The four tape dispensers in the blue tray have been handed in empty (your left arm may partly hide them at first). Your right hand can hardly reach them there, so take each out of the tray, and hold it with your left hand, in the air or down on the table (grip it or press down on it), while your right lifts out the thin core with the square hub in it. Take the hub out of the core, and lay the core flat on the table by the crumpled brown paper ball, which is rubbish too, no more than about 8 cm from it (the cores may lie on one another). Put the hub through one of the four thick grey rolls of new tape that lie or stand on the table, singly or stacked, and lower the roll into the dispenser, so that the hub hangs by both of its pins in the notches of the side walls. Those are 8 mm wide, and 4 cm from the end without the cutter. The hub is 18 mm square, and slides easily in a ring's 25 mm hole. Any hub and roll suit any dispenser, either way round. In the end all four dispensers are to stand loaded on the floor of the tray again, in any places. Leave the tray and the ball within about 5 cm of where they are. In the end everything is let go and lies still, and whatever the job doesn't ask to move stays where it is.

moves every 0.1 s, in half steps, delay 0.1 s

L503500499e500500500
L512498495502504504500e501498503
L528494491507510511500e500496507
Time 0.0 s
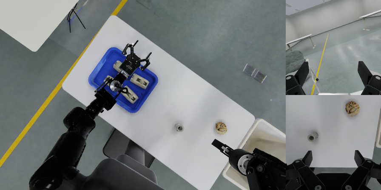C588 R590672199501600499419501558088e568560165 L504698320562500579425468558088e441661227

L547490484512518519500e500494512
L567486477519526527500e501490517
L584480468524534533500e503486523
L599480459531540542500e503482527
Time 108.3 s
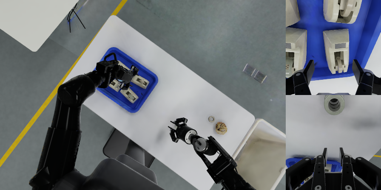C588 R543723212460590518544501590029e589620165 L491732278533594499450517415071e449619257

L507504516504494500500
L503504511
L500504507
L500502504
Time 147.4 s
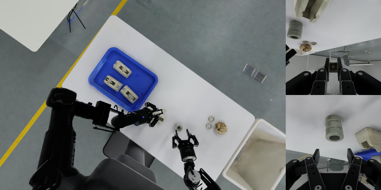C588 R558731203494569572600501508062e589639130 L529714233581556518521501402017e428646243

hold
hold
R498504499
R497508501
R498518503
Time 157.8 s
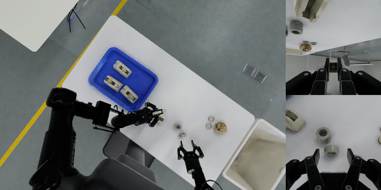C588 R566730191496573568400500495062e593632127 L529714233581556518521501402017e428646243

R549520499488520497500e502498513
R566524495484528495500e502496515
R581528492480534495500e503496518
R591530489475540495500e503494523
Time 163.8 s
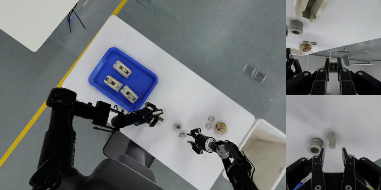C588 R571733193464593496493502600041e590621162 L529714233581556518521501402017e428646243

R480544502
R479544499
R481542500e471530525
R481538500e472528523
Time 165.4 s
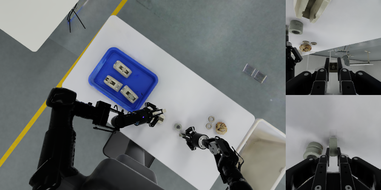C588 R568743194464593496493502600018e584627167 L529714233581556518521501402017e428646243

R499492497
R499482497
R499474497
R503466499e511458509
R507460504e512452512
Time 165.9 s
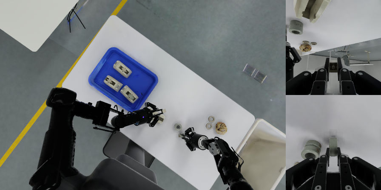C588 R567741193463593495493502600018e584626168 L529714233581556518521501402017e428646243

R506458506
R507456504
R507456504
R507456504
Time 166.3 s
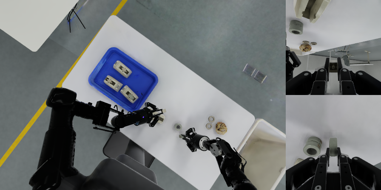C588 R567738193463593495493502600018e585622169 L529714233581556518521501402017e428646243

R504454505
R504464505
R504472505e503468507
R504480505e500476507
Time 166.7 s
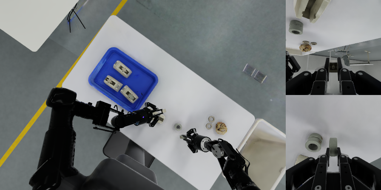C588 R567733193463593495493502600018e587617169 L529714233581556518521501402017e428646243

R506486506
R504490505
R502492504
R500494504
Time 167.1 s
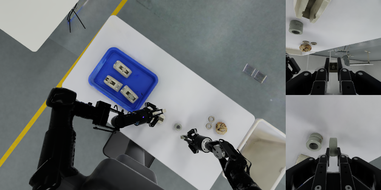C588 R567732193464593495493502600018e587616169 L529714233581556518521501402017e428646243

R501496503
hold
hold
hold
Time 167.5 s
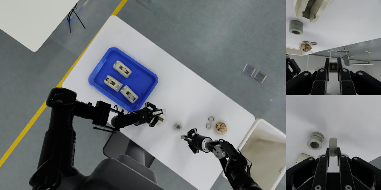C588 R567731193464593496493502600018e587615170 L529714233581556518521501402017e428646243

hold
R497500505502504501490e501502498
R483496520504510505490e500502500
R463490546511518509490e498500503
R442480577519530516490e497498505
R422468607524542522490e495498509
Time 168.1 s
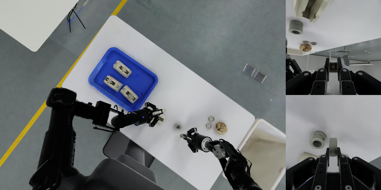C588 R565731196462592500498499600018e587615170 L529714233581556518521501402017e428646243

R408454636530556527490e490496513
R402442658533568531490e488494516
R403430671533578531490e487492518
R414422677532588533490e486490520
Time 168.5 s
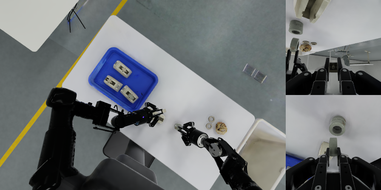C588 R556727209455587518517489598018e586614171 L529714233581556518521501402017e428646243

R426416672527594532490e485490521
R443418659520600533490e483490520
R459424639512602530490e482488522
R475436613503602527490e482488522
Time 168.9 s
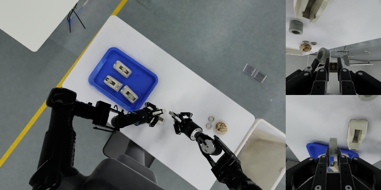C588 R546718228455578544552482584018e585613173 L529714233581556518521501402017e428646243

R485450584493598524490e482488522
R492466553484594519490e482488522
R496480523477586515490e482488522
R496492495471578510490e482488519
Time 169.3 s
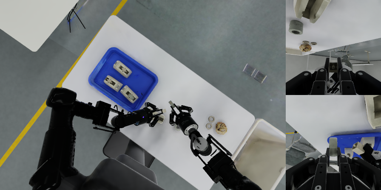C588 R543712239468574559581489557018e583612175 L529714233581556518521501402017e428646243

R495500474467568508490e484490519
R491506460465558507490e485490517
R489510452466546506490e487492513
R489510452470536503490e488494512
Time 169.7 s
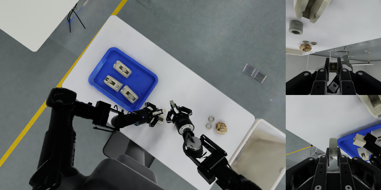C588 R542711237483580557595498530018e581610177 L529714233581556518521501402017e428646243

R490508459476526502490e490496508
R491506469483518501490e493496508
R492504479488510500490
R494504487493506500490
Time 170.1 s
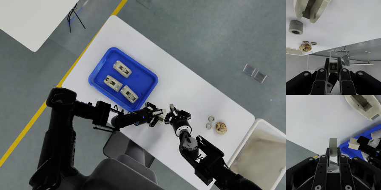C588 R542711233488585552598501521018e580610178 L529714233581556518521501402017e428646243

R493502491
R494502494
R495502497
hold
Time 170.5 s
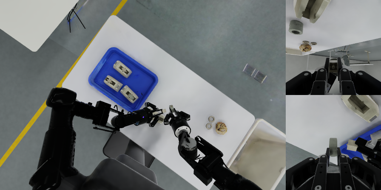C588 R541711232489586550598501519018e580609178 L529714233581556518521501402017e428646243

hold
hold
hold
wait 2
L518500506
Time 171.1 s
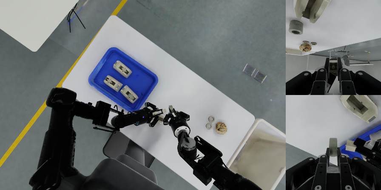C588 R541712232489586550598501519018e579609179 L529714233581556518521501402017e428646243

L531498511
L533500510
L536498510
L533498508
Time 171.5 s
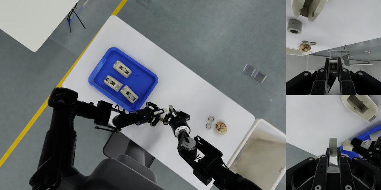C588 R541711232489586550598501520018e579609179 L531714234580557518522501402017e430646243

L528496507501500498500
L525492505501500494500
L520490505503500483500e496518484
L517488503505500475500e488524477
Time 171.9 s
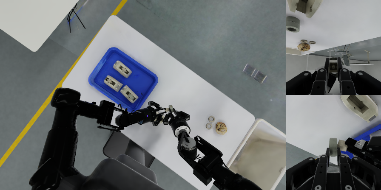C588 R541711232489586551598501520018e580609179 L534714235581556518522501402017e432647242

L515492502507500465500
L513498501508502458500
L514502499508502456500
L514504499509502454500
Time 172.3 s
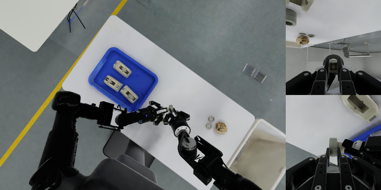C588 R541711232489585551598501520018e580609179 L536713235588543520522501402017e431651239

L514504499507502465500
L516504500505500475500
L514502499503500483500
L510502499502500489500
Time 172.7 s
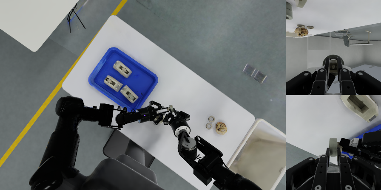C588 R541711232489586551598502519018e580609179 L537713236592532521522501402017e432654235

L508500498501500494500
L505500499
L504500498
hold
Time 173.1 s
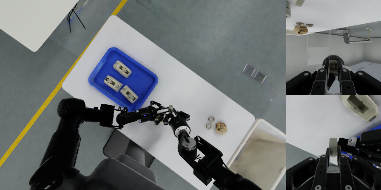C588 R541712232489586550598502519018e580610179 L538714236593529521522501402017e433655234

hold
hold
hold
hold
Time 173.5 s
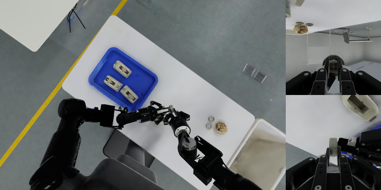C588 R541712232489586550598501519018e580610179 L538714235593529521522501402017e433656234

hold
L500498500500500500514
L500498500500500500511
L500498500500500500507
hold
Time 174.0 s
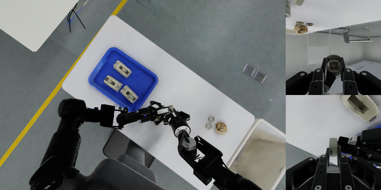C588 R541712232489586550598501519018e580610179 L538713235594529521522501402026e433656234

hold
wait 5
L488506500500500504500
L478512498499502506500
L469516493498502508500
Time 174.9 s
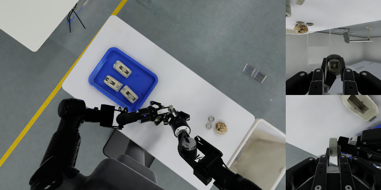C588 R541712232489586550598501519018e580610179 L538713235593529521522501402026e433656234

L472514493498502508500
L479512492497502505500
L485510491
L491508492
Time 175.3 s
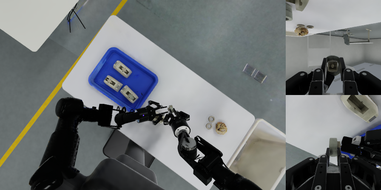C588 R541712232489586550598502520018e580610179 L535714236593531521521501402026e431655235

L493506491499502502485
L495506492499500502485
L497504493499500502490
L499504495
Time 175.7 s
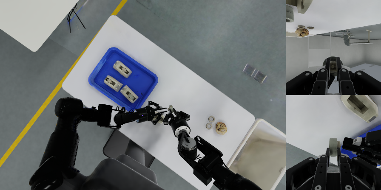C588 R541712232489586550598502520018e580610179 L534715235593532520521500402013e431655235

hold
hold
hold
L510498503
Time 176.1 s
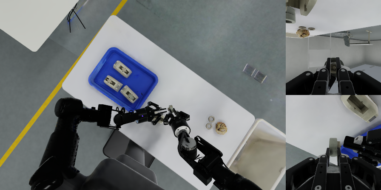C588 R541712232489586550598502520018e580610179 L534715234592533520521500402012e431655234

L520498505
L531498507
L538498511
L533496510
L524496510
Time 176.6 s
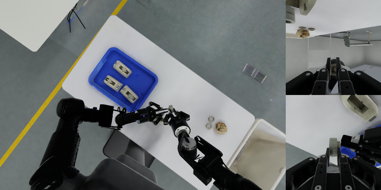C588 R541712232489586550598501519018e580610179 L537716235592533520521500402012e432655234

L518496508
L512496507
L498496503
L483494501
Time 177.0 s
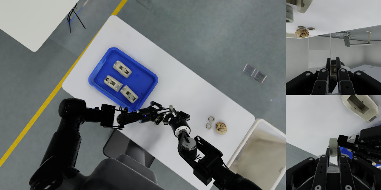C588 R541712232489586550598501519018e580609179 L538716235592533520521500402012e433656234

Re494490506 L470494499
Re493490508 L469494498
R498502496500494500490 L460496497500504504500
R495504492501488498490 L456498500501508510500
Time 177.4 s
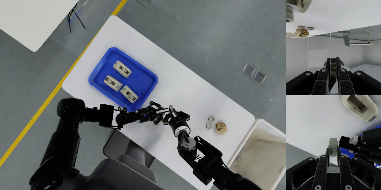C588 R541712232489586550598502519018e579609179 L536715235592533520521500402012e432655235

R492506490500484496490 L451496501501512517500
R489508487501480494490 L450496503504516521500e471448545
R488510486501478494490 L447494503503516523500e473442549
R488510486501476494490 L447494503505518524500
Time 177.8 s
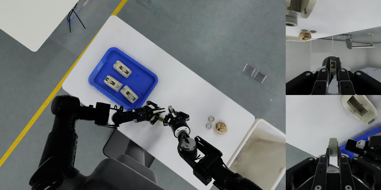C588 R540712231487586550597500524018e578608180 L531715235591537517517502402012e428651237

R486510485501476494490 L444494504504518525500
R486510485501476494490 L444494504504518525500
R487512483501476494490 L444494504503518527500
R485512482501474494490 L444496504503518527500
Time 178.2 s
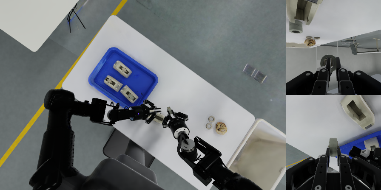C588 R539714229484586549594498534018e578608180 L525715235588547510509505401012e425644243

R485512482501474494490 L444496504504518528500
R487512483501476494490e505508496 L449496504504518525500
R483514481501472494490e505510496 L448502502504522533500
R481516477502466492490 L447508499505526538500
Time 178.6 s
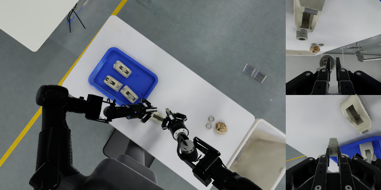C588 R538715228482586548591496542018e577608181 L520714235584555506502507400012e423639246

R484518476501472494490 L457510498503522534500
R486520473501468491490 L458516496504526540500
R482522471501464491490 L460522493506530545500
R477524468501460491490 L458528492507534551500
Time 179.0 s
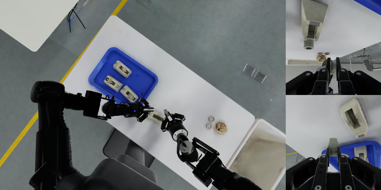C588 R536716226479586547585493552018e577609181 L516716235575566499492508401012e423633249

R476526467502456489490e497514501 L457532491507538555500
R483520474501466491490e502514497 L466524491504530544500e551462528
R483520474501464491490 L467524490504530544500
R483520474501466491490 L467524492507528544500
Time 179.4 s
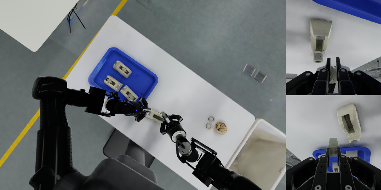C588 R534718223475586544576490565018e577610181 L512720233561579492477507403012e428629253

R485518477502470492490 L471522494505526538500
R485520475502470492490 L471522494505526538500
R485520475501470494490 L473522495505526538500
R484518476500470493490e503516495 L473522495505526538500
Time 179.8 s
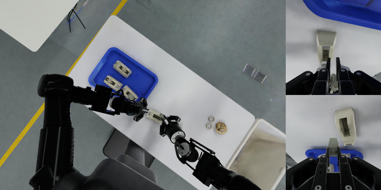C588 R532720221472587541567487573018e576611181 L509723232547587488466505406012e435626255

R486514480500476496490e507518492 L479518497505520531500
R488516481501478494490 L484512500503514523500
R490514485501480494490 L490506501502510515500
R492514486501480494490 L493504500501506510500
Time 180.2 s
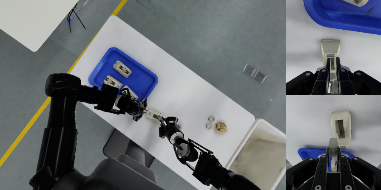C588 R531722219469587538558485580018e576612181 L506725231534593486458502409012e441625256

R492514486501480494490 L496502502501504505500
R492512486500484496490e507516492 L497500501
R494514487500486496490e509520489
R494514490499488497490
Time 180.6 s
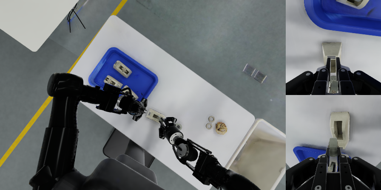C588 R530723218469588536552484584018e576613181 L505726231532594486456501410012e442624256

R497514493499490497490
R499514495499492497490
R499512495501492498490
R499512495501492498490e509520489
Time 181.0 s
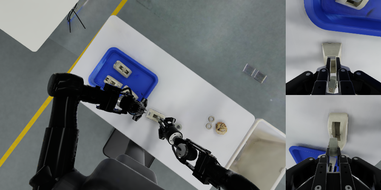C588 R529724217468588535548483586018e576615180 L505725231531594486456501410012e442624256

R497510493501494498490e510520487
R498510496
R502510497
R501510498
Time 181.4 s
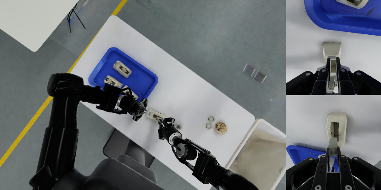C588 R529725217467588534545483587018e577616180 L506725231532594486456501410012e442624256

R501510498
R503510499
R503510499501498498490e508518486
R501510498e508520486
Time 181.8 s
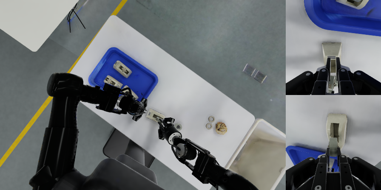C588 R529726217467588534545483588018e577617179 L505725231532594486456501410012e442624256

R501510498
R503512499
R503512499
R503510499
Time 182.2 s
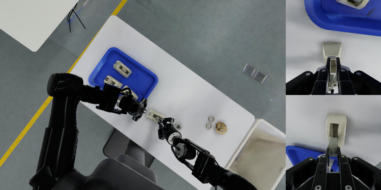C588 R528727216467588534544482588018e578619178 L505725231532594486456501410012e442624256

R503506499
R503504499
R503504499
hold
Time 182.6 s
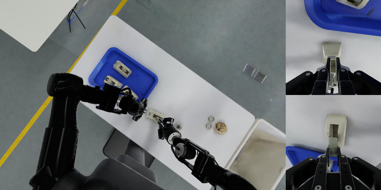C588 R528727216467588534544482588018e578620178 L505725231532594486456501410012e442624256

hold
hold
hold
hold
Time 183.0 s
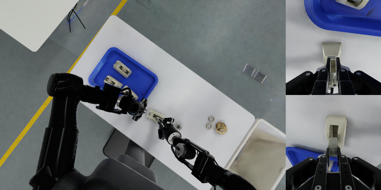C588 R529728216468588534544482588018e578620178 L505725231532594486456501410012e442624256

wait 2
R499502502500498500490
R498506503500496500490
R500506504
R496510502
R496512502
R496512500
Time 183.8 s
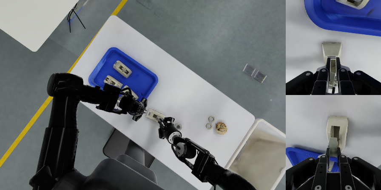C588 R529729217468588534544482588018e578621178 L505725231532594486456501410012e442624256

R496512500496496502490e502518492
R495512497495498501490e503518490
R493512496493498503490
R498510496
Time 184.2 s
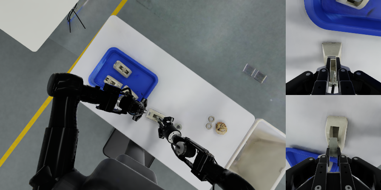C588 R529730217467588533543483589018e577622177 L505725231532594486456501410012e442624256

R499508497492500505490
R500506500490500506490
R501506503487500506490
R500504504487500506490
